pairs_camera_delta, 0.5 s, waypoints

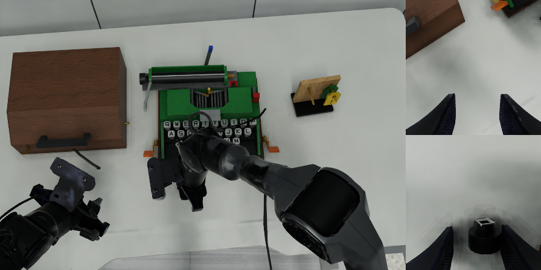R -38 112 957, -16 41 90, -21 -90 37, 39. L -215 118 820, 16 -12 98, 88 47 -9, 36. Camera 946, 0 -37 -93

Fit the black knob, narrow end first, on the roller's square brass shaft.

R: position x=-1 y=-3 z=+1 rotation rx=+0.8 ry=-0.6 rz=+0.9 grip=+1 | L: position x=+0 y=+0 z=+0 rotation rx=+0.0 ry=-0.1 rz=+0.1 grip=+1
